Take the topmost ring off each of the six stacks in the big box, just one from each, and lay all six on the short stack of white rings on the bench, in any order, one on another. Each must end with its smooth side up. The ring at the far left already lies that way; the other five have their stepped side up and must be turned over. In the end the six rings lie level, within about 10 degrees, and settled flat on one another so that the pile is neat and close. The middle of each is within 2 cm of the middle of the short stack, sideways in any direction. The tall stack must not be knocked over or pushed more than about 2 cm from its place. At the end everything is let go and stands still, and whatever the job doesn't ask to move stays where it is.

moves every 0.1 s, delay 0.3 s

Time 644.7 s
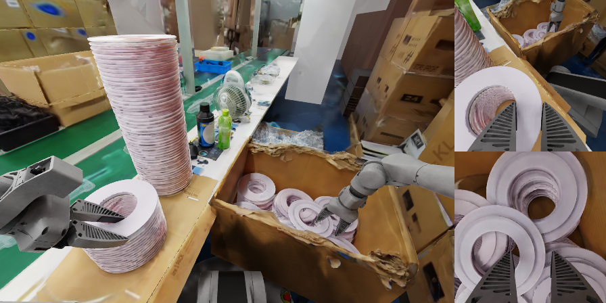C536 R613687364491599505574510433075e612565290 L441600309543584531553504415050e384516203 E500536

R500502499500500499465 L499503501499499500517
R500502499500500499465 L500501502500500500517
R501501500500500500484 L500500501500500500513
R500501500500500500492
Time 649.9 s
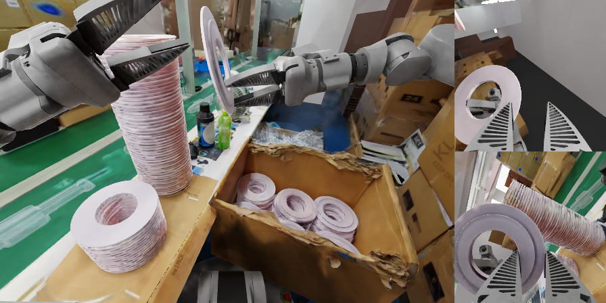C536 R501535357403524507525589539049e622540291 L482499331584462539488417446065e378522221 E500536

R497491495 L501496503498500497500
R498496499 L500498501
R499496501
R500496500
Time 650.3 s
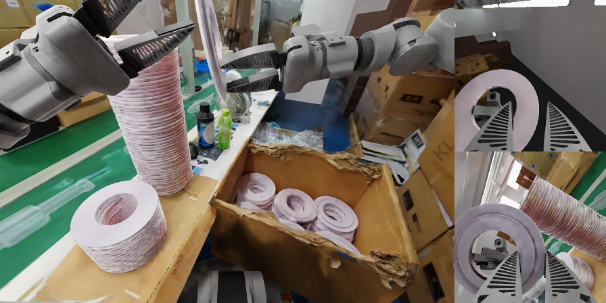C536 R497525351402518502517588545049e622538292 L484494333580456541481416449065e377522223 E500536

R500497501
R500497501
R500497500
R500497500
R499497500
R499497500
R499497500
R500497500
R500497500
R500498500
R500498500
R500498500 L502500501500500500511
R500498500 L504500501500500500511
L505500500500501500506
L505500500
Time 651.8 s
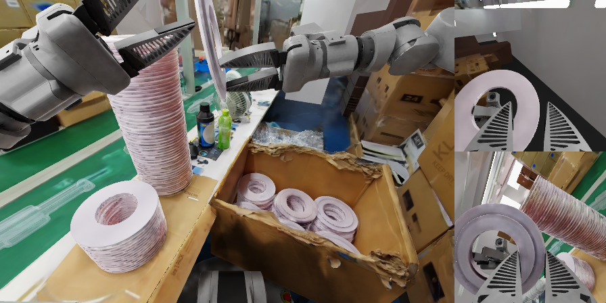C536 R497525351402518502517588545049e622538292 L484493333579456542480416449068e377522223 E500536

L505500500
L503500500
L504500500
L505500501
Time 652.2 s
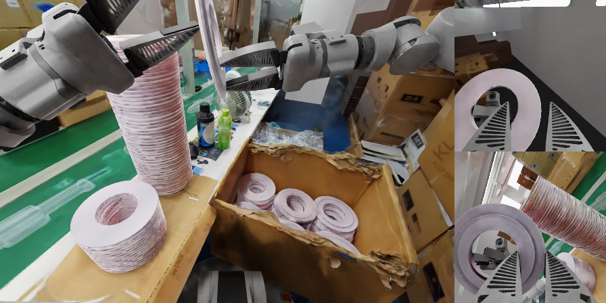C536 R497524351402518502517588545049e622538292 L486493334580456541480416449075e377521224 E500536

L505500500
L505500500501501501500
L505500500
L504500500
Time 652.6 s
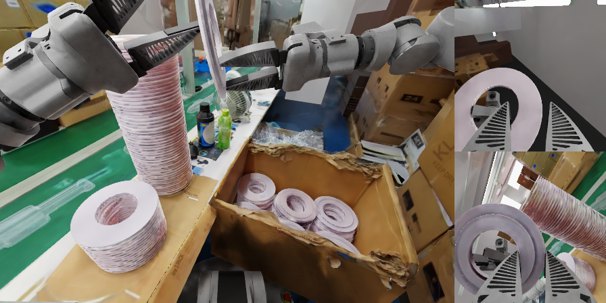C536 R497524351402518502517588545049e622538292 L487493334580456541480416450075e377521225 E500536

L504500500
L505500499
L505500499
L505499499
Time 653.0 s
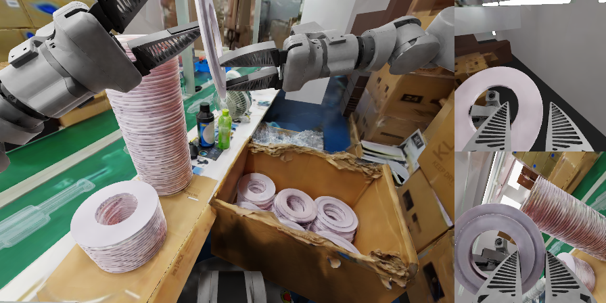C536 R497524351402518502517588545049e622538292 L488493334580456541480416449075e377521227 E500536

L504499499
L504499499
L505499500
L504499500
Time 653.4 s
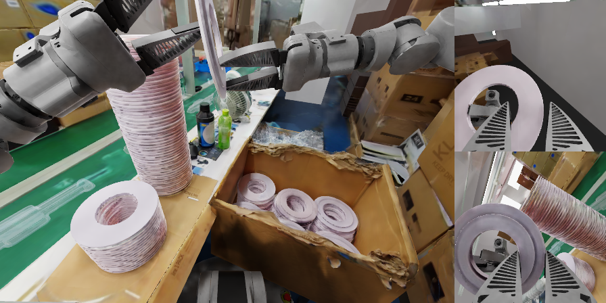C536 R497524351402518502517588545049e622538292 L490493334580456541480416449075e377521227 E500536

L502500499500500500466
L501500499500500500466
L500500500500500500484
L500500500500500500490
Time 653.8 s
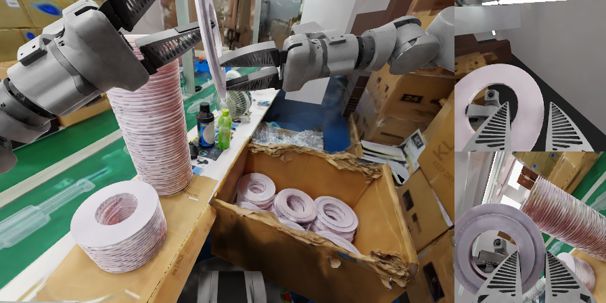C536 R497524351402518502517588545049e622538292 L491492334580456540480416449066e377521228 E500536

L500500500500500500490
L500500500500500500490
R500500500500500500528
R500499500500500500528
R506496500501500500518 L501500500500500500491
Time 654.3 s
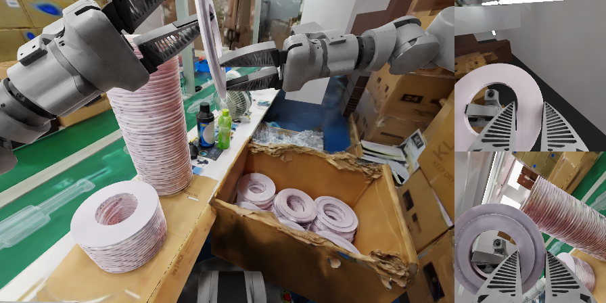C536 R497524351402518502517587545049e622538292 L491492334580456541480416449052e377521228 E500536

R512492500501501501500 L501500500500500500491
R520488500501502502500 L500500500500500500491
R526485500501502502500
R517493499
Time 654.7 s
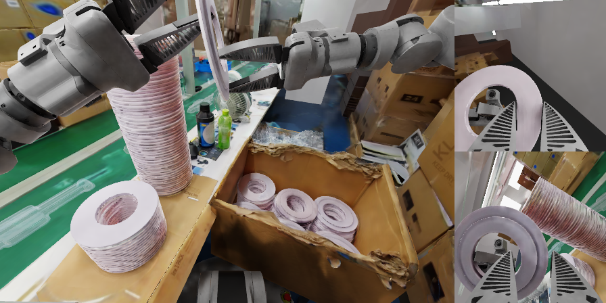C536 R498523351401517503516587546075e623537291 L491492334580456541480416449050e377521228 E500536

R506500499
R501501498
R500501498
R500502498
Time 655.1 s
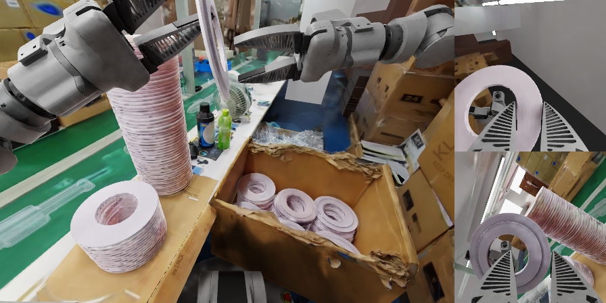C536 R505518351401515506516587547075e625536287 L491492334580456541480416449050e377521228 E500536

R500502498
R500501498
R500502499
R500502499
R500502498
R500502498
R500502498
R500502498
R500502498
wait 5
R500503503500501499500e500500500
R502515513500503498500e500502499
R505531526499506496500e500503498
R509550539498510493500e501505497
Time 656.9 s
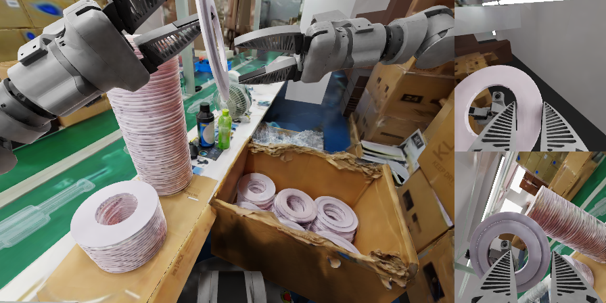C536 R506519351401515505516587547075e625536287 L491492334580456541480416449050e377521228 E500536

R514562547499512490500e501506496
R521578552499513488500e501508495
R529588553500514486500e502509494
R536595550501514484500e502509492
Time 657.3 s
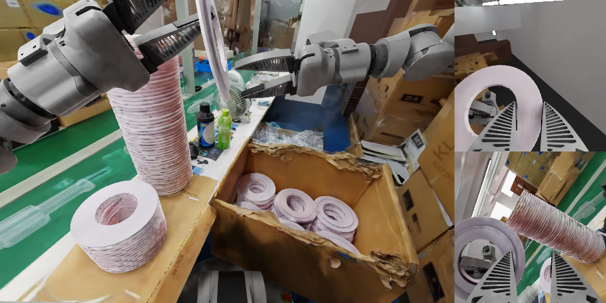C536 R508533361404523514527586544075e626537286 L491492334580456541480416449050e377521228 E500536

R545603545502514482500e503509490
R553605538503512481500e503510489
R558605529504510480500e503510489
R562603519505507479500e503509488
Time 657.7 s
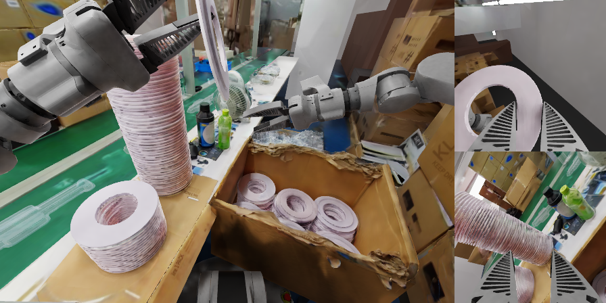C536 R521572382416543532553577536075e626541283 L491492334580456541480416449050e377521228 E500536

R563597509506504479500e503509487
R561589500507501479500e503508486
R557583490507498480500e503507485
R552573483506495481500e503506486
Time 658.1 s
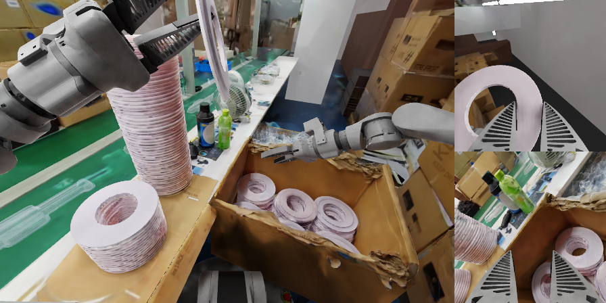C536 R546616391437564544577554533075e627545278 L491492334580456541480416449050e377521228 E500536

R545565477506492483500e503505487
R537558471505490485500e503504487
R529549468504489487500e503503487
R522543466504489489500e502503488
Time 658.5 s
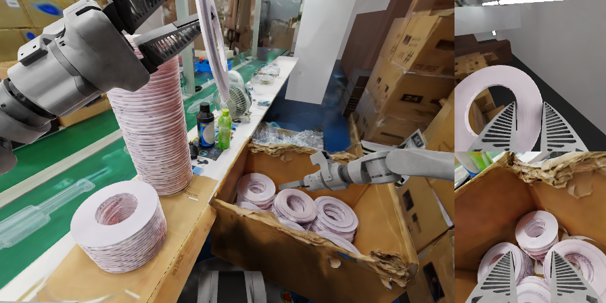C536 R569650385455576548588527540075e628548273 L491492334580456541480416449050e377521228 E500536

R516537465503489491500e502502489
R511529469502489493500e502501491
R507523473501491495500e501501493
R504517478501493496500e501501495
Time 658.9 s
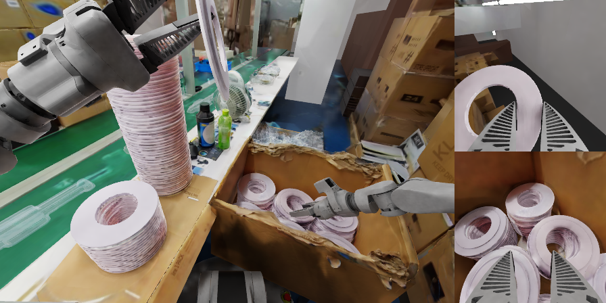C536 R580670371462581545583508555075e629549267 L491492334580456541480416449050e377521228 E500536

R502510486500496498500e501500497
R501504495e500500499
hold
hold
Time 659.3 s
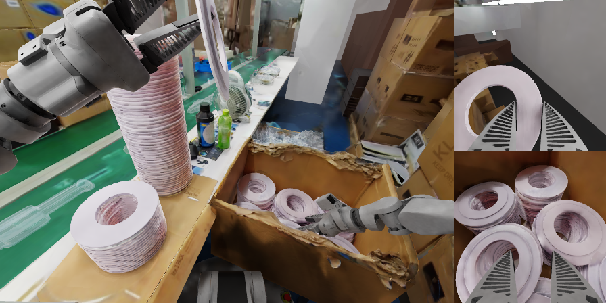C536 R582678361463583542577502564075e630549265 L491492334580456541480416449050e377521228 E500536

hold
hold
hold
hold
hold
